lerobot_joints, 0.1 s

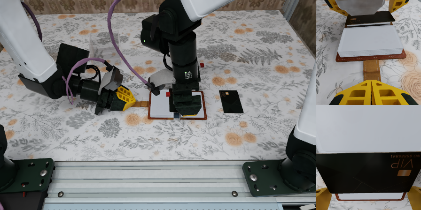R joints 44 106 65 -56 6 -41, 208 -103 32, 0 -15 -99, 100 -2 0, 85. L joints -28 114 25 43 59 45, 216 53 13, -3 -93 -37, -100 5 -4, 0. Camera -161 -33 457, 63 2 -77, 0 -100 -2
{"right_j1.pos": 43.6, "right_j2.pos": 105.8, "right_j3.pos": 65.1, "right_j4.pos": -55.6, "right_j5.pos": 6.3, "right_j6.pos": -40.8, "right_grip.pos": 91, "left_j1.pos": -27.7, "left_j2.pos": 113.9, "left_j3.pos": 24.9, "left_j4.pos": 43.0, "left_j5.pos": 59.2, "left_j6.pos": 44.6, "left_grip.pos": 0}

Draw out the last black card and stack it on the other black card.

{"right_j1.pos": 43.5, "right_j2.pos": 106.1, "right_j3.pos": 65.2, "right_j4.pos": -55.1, "right_j5.pos": 6.2, "right_j6.pos": -40.8, "right_grip.pos": 87, "left_j1.pos": -27.6, "left_j2.pos": 113.3, "left_j3.pos": 24.2, "left_j4.pos": 39.7, "left_j5.pos": 57.7, "left_j6.pos": 44.8, "left_grip.pos": 0}
